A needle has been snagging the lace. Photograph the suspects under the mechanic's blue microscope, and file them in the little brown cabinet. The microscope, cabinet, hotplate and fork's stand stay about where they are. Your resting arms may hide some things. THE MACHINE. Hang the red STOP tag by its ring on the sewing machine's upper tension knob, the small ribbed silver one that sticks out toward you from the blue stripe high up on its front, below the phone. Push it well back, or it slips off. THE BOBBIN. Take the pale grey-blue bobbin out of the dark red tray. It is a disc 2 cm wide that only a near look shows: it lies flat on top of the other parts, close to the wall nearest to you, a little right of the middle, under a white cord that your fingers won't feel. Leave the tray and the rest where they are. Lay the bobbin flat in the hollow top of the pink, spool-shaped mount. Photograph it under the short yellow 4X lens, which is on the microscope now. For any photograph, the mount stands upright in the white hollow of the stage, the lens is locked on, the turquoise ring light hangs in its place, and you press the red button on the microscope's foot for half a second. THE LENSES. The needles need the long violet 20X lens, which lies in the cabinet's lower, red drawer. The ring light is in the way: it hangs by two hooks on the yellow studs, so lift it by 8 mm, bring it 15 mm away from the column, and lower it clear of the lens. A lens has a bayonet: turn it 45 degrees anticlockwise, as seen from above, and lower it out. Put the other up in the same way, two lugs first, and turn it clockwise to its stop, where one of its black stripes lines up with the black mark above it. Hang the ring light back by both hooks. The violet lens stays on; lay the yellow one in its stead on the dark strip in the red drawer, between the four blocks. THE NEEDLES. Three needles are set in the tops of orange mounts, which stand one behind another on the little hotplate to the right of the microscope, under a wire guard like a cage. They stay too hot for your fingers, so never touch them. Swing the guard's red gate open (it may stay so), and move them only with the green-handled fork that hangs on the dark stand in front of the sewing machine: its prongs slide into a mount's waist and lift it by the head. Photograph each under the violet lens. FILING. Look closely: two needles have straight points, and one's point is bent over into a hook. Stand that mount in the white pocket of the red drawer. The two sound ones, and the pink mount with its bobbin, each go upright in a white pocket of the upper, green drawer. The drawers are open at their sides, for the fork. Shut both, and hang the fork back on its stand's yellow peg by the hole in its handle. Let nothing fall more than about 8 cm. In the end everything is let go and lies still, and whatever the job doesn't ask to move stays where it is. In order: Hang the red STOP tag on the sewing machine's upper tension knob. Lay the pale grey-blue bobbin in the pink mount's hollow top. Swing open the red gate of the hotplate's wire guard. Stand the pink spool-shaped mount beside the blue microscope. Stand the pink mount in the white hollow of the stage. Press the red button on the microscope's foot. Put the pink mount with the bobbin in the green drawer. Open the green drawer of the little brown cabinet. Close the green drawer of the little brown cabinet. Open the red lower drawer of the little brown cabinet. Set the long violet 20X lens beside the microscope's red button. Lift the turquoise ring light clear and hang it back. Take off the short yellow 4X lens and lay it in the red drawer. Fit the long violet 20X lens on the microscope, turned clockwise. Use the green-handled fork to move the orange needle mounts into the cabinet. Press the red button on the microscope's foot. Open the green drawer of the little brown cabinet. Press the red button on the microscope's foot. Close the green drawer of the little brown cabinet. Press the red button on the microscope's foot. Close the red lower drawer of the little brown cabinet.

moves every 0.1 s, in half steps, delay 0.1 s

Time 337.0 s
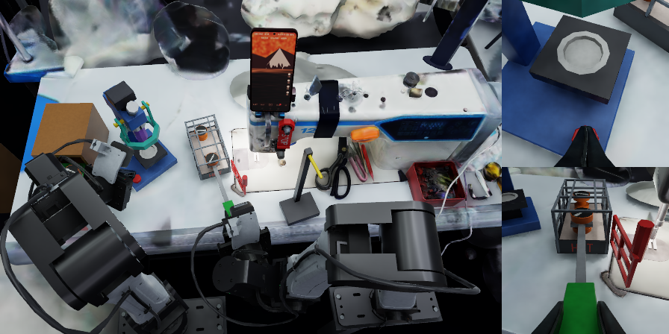C562 R491689325467528590594499535022 L435692350534564569590499456000

R519504475
R515500475
R513498477
R515498477502504498490
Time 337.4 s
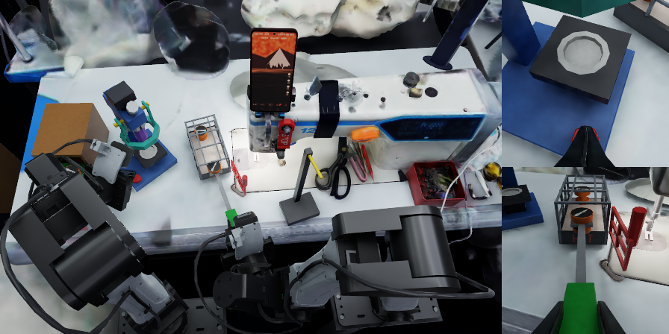C562 R493690320466528590594499535022 L435692350534564569590499456000

R515498477502504496490
R509492470502500494490
R504484468502496492490
R485466471500490498490
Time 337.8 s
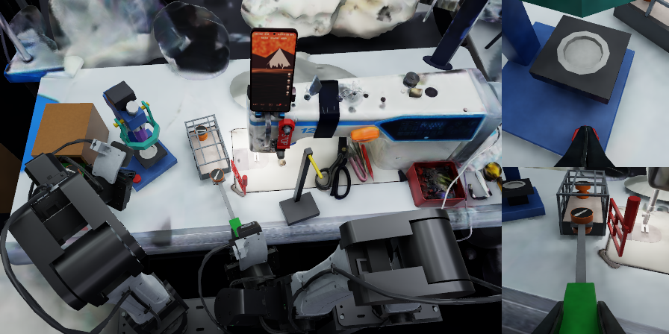C562 R494689314465529589593497537022 L435692350534564569590499456000

R473452477498486504490
R444440493500472508490
R418438504502458508490
R405452523506452506490
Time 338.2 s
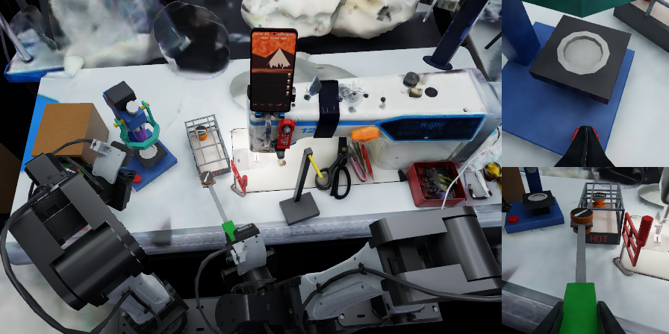C562 R490683312457528586590502544021 L435692350534564569590499456000

R404464539508452502490
R412482542508456498490
R422498538506460494490
R428502539504468496490
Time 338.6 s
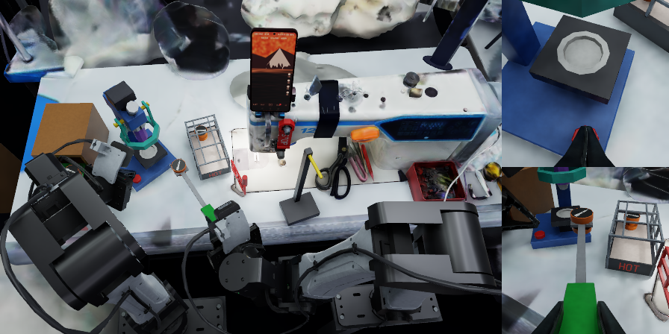C562 R481680321445527579582501557022 L435692350534564569590499456000

R430498543502474500490
R434494547502484504490
R439494551504490504490
R450492536504492504490
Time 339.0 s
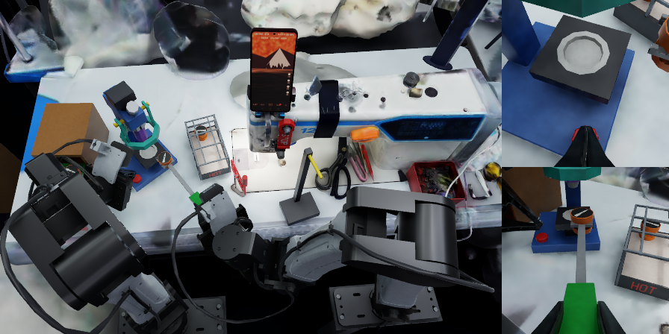C562 R474682330440529575578499563022 L435692350534564569590499456000

R461492524504492506490
R471490511502492506490
R476490507502492506490
R478490505502494506490
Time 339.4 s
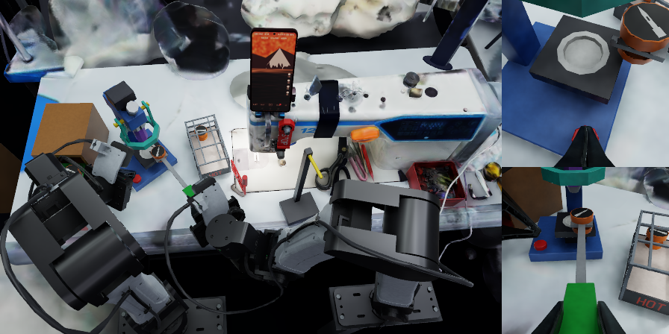C562 R471682332440529574577499564022 L435692350534564569590499456000

R478490505502494504490
R480488505502494506490
R480490505502494504490
R484492505502496504490
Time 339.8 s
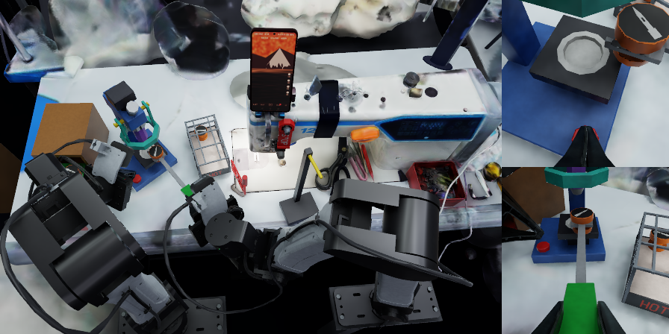C562 R470682332438529573576499564022 L435692350534564569590499456000

R490496504
R494498500
hold
hold
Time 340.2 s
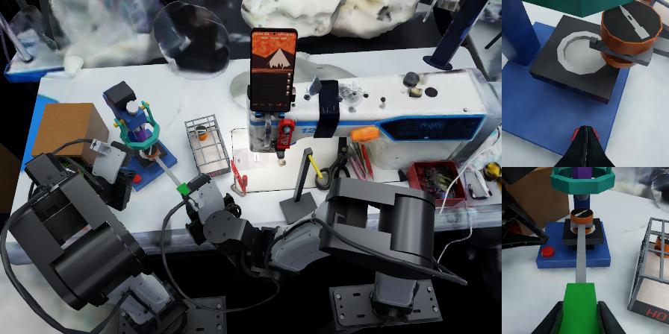C562 R469681333437527573575500566022 L435692350534564569590499456000

hold
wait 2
R496502508
R489506514
R491506514
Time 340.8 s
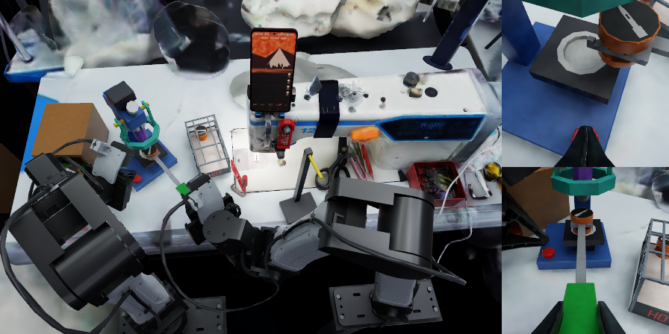C562 R468681333437527573576500566022 L435692350534564569590499456000

R496504508
hold
hold
R494502506
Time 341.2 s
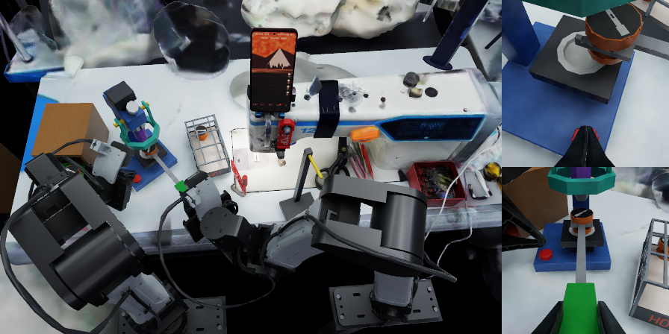C562 R467682335437527573576500565022 L435692350534564569590499456000

R489504514
R489504512
R496504506
R498500500
hold
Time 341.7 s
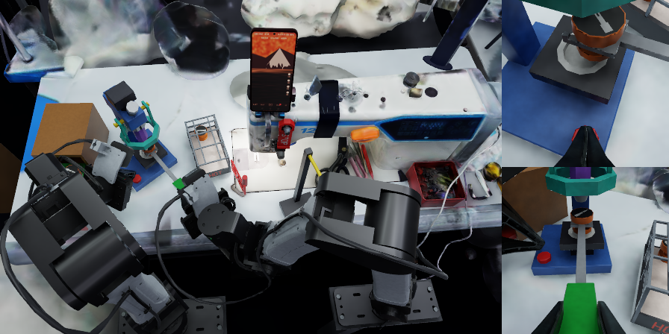C562 R466682336437527573576500565022 L435692350534564569590499456000

R494504506
R487506513
R489506512
R496504508
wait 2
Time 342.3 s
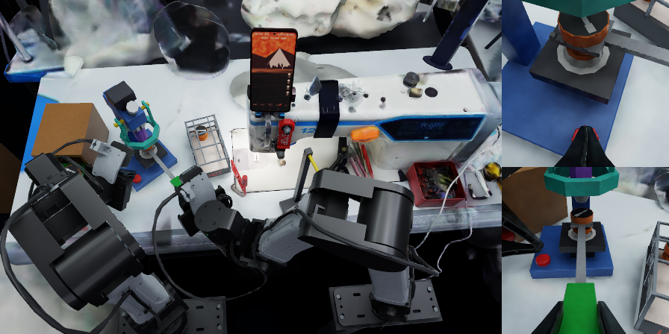C562 R464683338437527573576500565022 L435692350534564569590499456000

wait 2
R502504500502500498490
R500508500
R502510500
R502508500
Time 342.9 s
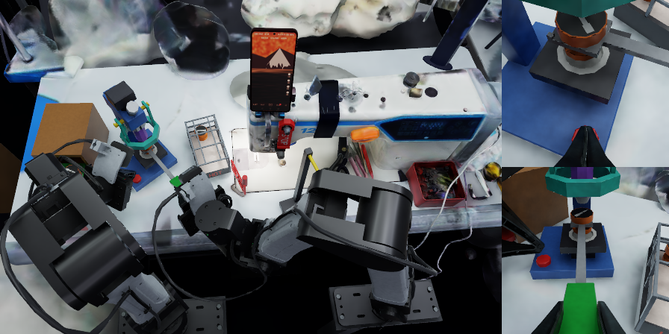C562 R464684338437527573575499566022 L435692350534564569590499456000

hold
hold
hold
hold
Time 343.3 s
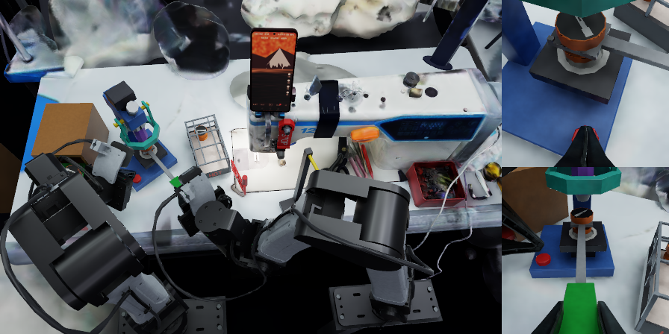C562 R464684338437527573575499566022 L435692350534564569590499456000

hold
R504504500
R504504498
R504504498
R504506498
R504506498
R504506500
R502504500
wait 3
R502508500
R502516500
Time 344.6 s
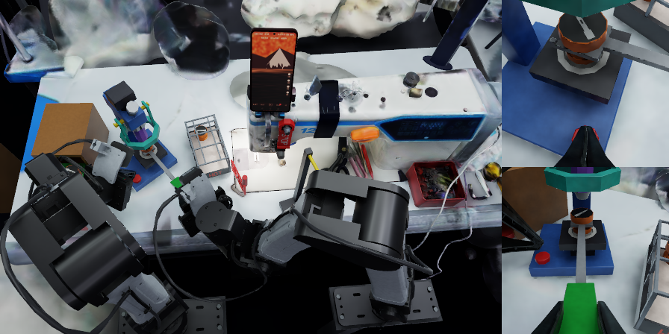C562 R464684338437527573575499566022 L435692350534564569590499456000

R500514500
R500506500
hold
hold
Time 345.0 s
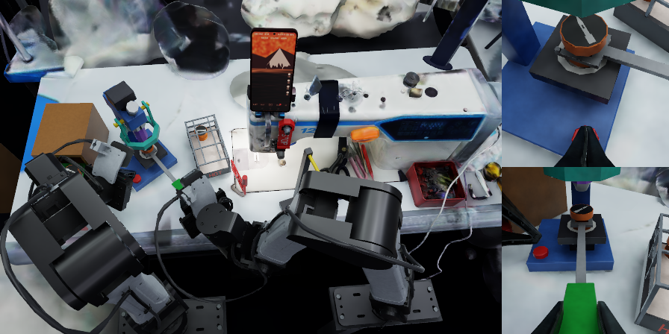C562 R465687338437527573575499566022 L435692350534564569590499456000

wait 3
L498506504502500502500
L494510506504500504500
L494520506504498504500
L496530502
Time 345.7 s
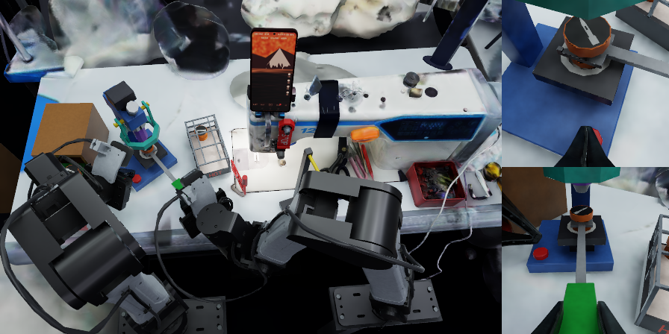C562 R465686338437527573575499566022 L434693350534564569590501456000

L502536496498500500500
L504536496496500498500
L502524496
L502516496
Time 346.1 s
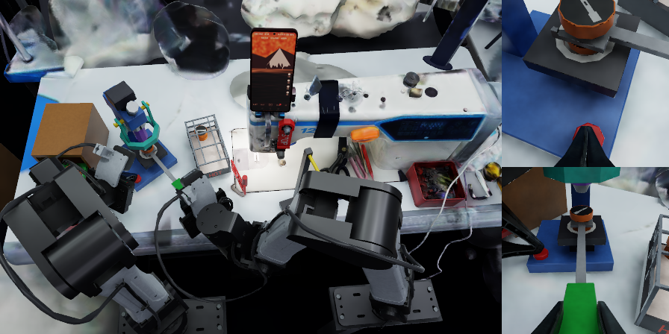C562 R465686338437527573576499566022 L435697350534564569590500456000

L502510496
L504510496
L504512494
L504512494
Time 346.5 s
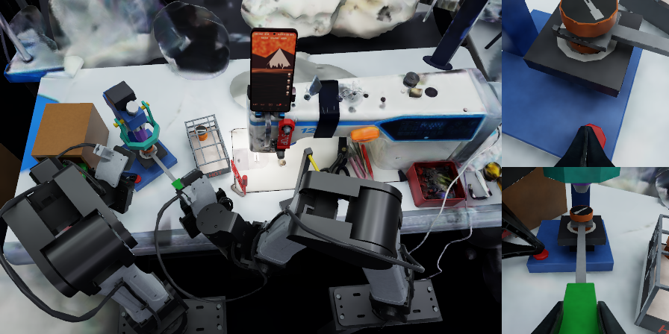C562 R465686338437527573576499566022 L434697350534564569590501456000

L504510494
L504510494
L504508494
L504508494
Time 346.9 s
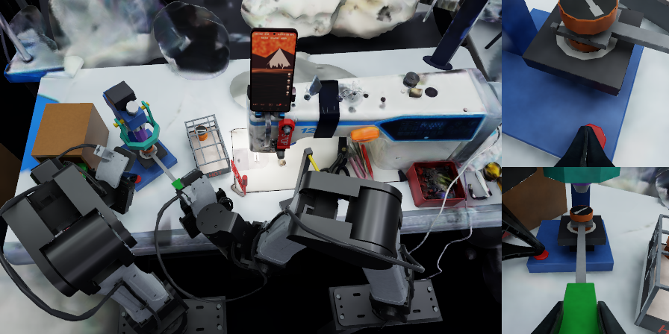C562 R465686338437527573576499566022 L434698350534563570590501456000

L504506494
L504506494
L504506494
L504506496
L504506496
L502506496
L502506496
L502506496
L502504496
L502504496
L502504496
L502504496
L502504496
L502504496
R500496500500500498490 L511496488492500494500
R502492498 L521486479488500489500
R500480500 L526464461487502487500
R498470500502500502490 L531442445487504487500
